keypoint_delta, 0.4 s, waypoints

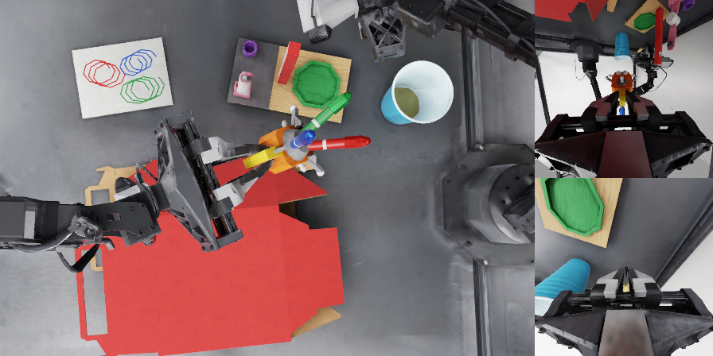R 225 813 299, 16 99 3, -22 0 97, 4. L 32 605 58, 85 38 36, -38 -2 92, 12. Camera 867, 7 100 6, 100 -7 0

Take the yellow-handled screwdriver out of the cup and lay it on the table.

R500516501497501510499500501 L500500500505500489496500511
